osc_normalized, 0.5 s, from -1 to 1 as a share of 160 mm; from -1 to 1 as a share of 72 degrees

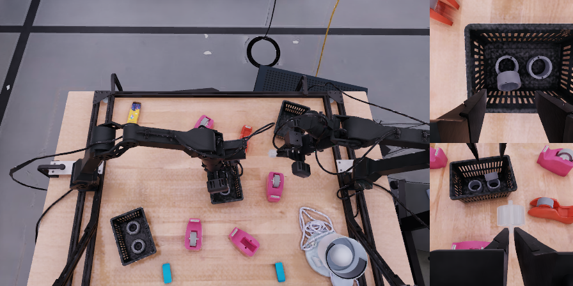R 49 -171 169, 2 65 -76, 100 -2 0, 3. L 19 24 93, 2 -18 -98, -99 -14 0, 47. Camera -302 61 1060, 40 -3 -92, -1 -100 3

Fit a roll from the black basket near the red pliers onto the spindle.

[0.000, 0.000, 0.000, 0.000, 0.000, 0.000, 1.00, -0.713, 0.387, 0.044, 0.007, -0.009, -0.341, -0.13]
